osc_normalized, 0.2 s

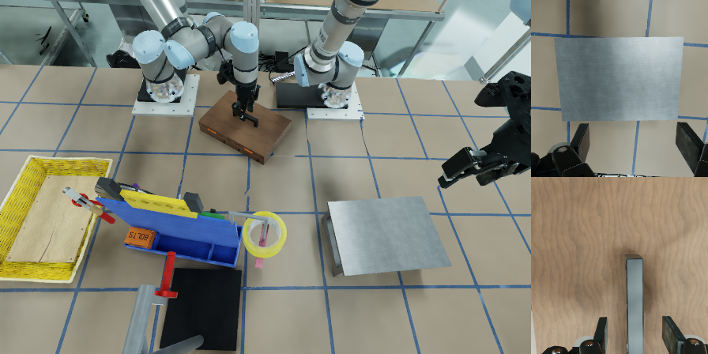R 190 -14 99, 0 0 -100, -84 54 0, 51. L 640 413 412, 0 0 -100, -8 100 0, 76. Camera 860 13 813, -48 5 -87, 1 100 5

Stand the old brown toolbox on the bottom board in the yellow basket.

[0.003, 0.000, -0.007, 0.000, 0.000, 0.000, -0.15, 0.000, 0.000, 0.000, 0.000, 0.000, 0.000, -0.74]
